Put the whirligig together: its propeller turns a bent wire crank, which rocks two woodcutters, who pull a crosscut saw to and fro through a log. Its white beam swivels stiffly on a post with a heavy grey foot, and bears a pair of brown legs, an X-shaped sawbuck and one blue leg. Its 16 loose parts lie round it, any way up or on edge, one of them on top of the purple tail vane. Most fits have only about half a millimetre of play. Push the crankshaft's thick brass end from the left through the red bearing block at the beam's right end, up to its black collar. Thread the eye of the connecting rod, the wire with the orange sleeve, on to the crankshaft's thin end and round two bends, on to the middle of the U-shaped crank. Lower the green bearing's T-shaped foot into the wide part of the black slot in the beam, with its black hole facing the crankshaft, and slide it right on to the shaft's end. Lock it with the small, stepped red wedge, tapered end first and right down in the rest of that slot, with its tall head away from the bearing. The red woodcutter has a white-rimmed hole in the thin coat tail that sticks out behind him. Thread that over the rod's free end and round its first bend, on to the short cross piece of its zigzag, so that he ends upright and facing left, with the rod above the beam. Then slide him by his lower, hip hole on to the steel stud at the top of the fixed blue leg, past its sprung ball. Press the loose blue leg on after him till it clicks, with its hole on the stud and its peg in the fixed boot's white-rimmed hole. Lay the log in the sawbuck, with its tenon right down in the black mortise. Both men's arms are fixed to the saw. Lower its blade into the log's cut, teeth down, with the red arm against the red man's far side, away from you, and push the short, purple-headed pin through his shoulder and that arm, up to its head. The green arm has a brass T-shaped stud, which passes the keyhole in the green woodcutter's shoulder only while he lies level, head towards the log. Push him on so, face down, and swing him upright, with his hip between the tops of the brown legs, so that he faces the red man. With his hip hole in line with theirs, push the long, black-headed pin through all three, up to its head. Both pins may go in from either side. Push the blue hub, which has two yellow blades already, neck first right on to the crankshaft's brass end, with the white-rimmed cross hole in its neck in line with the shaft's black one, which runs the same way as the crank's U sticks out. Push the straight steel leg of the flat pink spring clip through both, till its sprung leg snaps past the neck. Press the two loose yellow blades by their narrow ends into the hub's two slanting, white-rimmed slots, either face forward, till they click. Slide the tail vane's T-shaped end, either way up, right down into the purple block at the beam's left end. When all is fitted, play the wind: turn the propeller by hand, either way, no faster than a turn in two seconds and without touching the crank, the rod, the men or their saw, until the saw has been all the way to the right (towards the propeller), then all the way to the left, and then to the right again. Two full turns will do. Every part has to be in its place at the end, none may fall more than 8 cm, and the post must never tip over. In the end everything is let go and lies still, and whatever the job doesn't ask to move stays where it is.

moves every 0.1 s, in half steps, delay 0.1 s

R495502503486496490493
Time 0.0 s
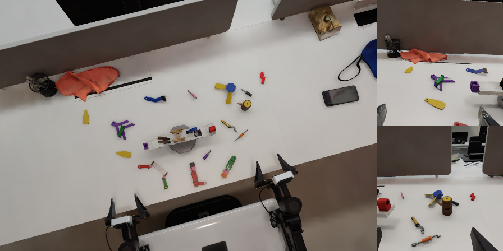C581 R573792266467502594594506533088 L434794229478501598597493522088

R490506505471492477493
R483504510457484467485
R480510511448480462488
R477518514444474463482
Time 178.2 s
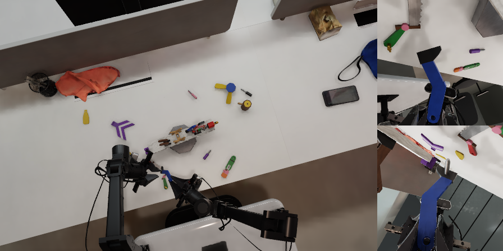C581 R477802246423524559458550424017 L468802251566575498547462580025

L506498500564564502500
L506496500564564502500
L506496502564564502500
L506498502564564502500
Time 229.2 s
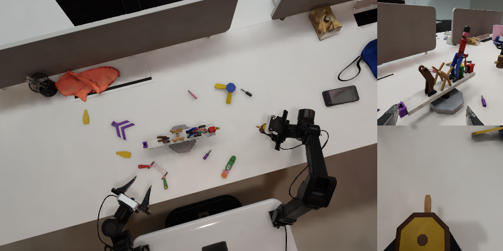C581 R575822296437576516518494598036 L455785243551502586586498449064

R420518473521438450490
R423512480526438447490
R424504482527438448490
R426496481531438449490
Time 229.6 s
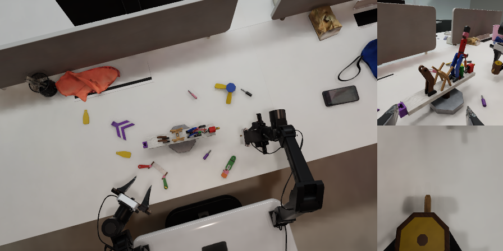C581 R558823292458590507473480594036 L455785243551502586586498449064

R426490481533438451490
R426480477537440452490
R426474477540440453490
R429468473542444456490
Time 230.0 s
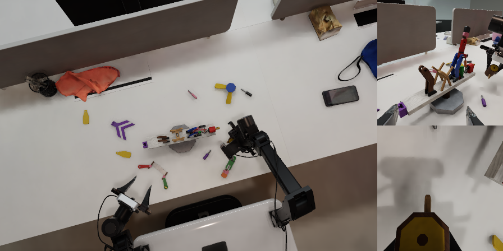C581 R542819287479597516432474569036 L455785243551502586586498449064

R431462474543446460490
R437458472541450464490
R438454470541454466490
R436444463545454467490
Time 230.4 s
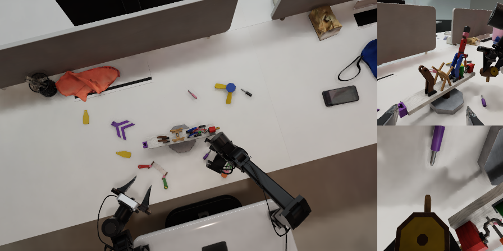C581 R527812280490593534409478534036 L455785243551502586586498449064

R430434455549452468490
R427422442554450470490
R427414433558450471490
R420414460553458476490
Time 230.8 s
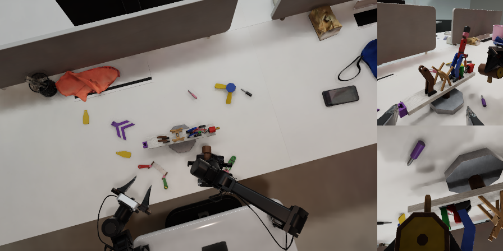C581 R511799266487581557401489495036 L455785243551502586586498449064

R414420494545470482490
R419450556530488488490
R425478595517498490490
R441496606509502492490
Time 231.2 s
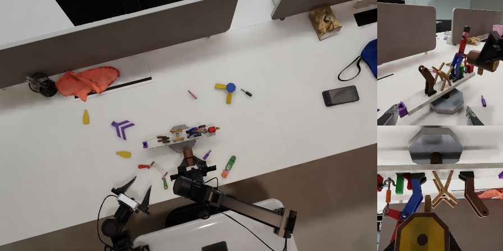C581 R493788272482571568402496479036 L455785243551502586586498449064

R454502595506502493490
R470504568505500495490
R481506553505500495490
R485506544505500495490
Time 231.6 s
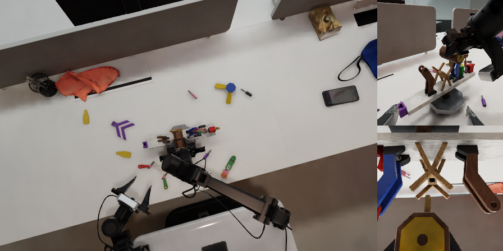C581 R487789286483571569402497479036 L455785243551502586586498449064

R485506544505502497490
R493516531
R499528518505502497490
R500534508505502497490
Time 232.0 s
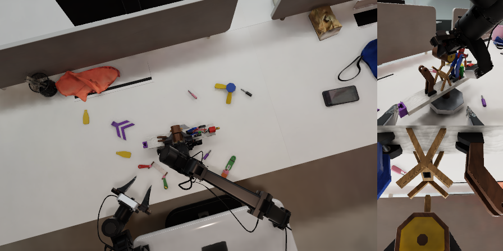C581 R485792291483571568402498479036 L455785243551502586586498449064

R500532508
R500512508506504500490
R502500509506504500490
R502494509506504500490
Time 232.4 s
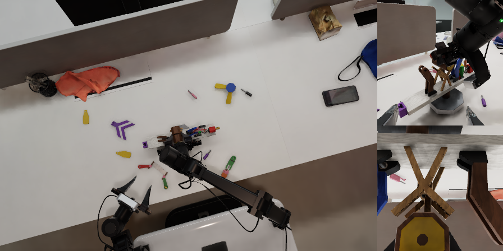C581 R484797291483571568402498478036 L455785243551502586586498449064

R504494507504504499490
R504496507505504497490
R504496507505504497490
R504496507505504497490
R503500505
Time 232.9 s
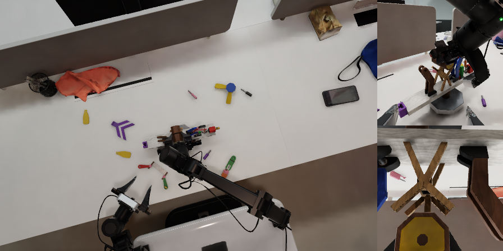C581 R485796291484570570402499479036 L455785243551502586586498449064

hold
hold
hold
hold
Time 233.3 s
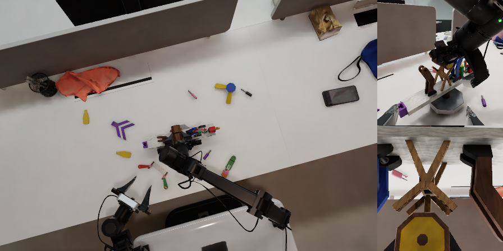C581 R485796292485570570402500480036 L455785243551502586586498449064

R500502500
hold
R500504500
R500506500
R498506499
R498504499
R498504499
R498504499
